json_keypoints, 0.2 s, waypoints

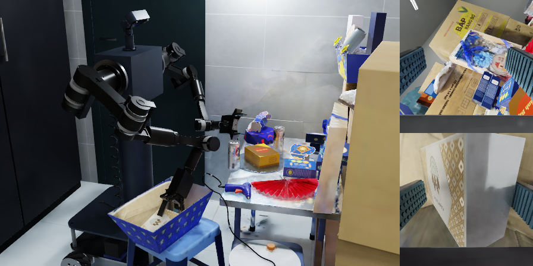R 324 -372 -68, -18 -69 -70, 18 68 -71, 84. L 495 161 179, 67 -67 32, 0 -43 -90, 84. Camera 942 -1678 822, -32 88 -34, 94 34 0
{"right": {"points": [345.0, -289.9, 17.0, 314.5, -407.9, -30.6, 333.0, -336.7, -104.6]}, "left": {"points": [414.2, 240.9, 141.0, 494.6, 138.2, 132.0, 495.1, 182.8, 225.6]}}

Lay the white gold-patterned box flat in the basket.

{"right": {"points": [345.8, -292.4, 9.9, 314.9, -407.4, -44.4, 334.7, -332.5, -114.2]}, "left": {"points": [415.0, 242.2, 138.9, 495.6, 139.4, 130.1, 495.6, 184.5, 224.3]}}
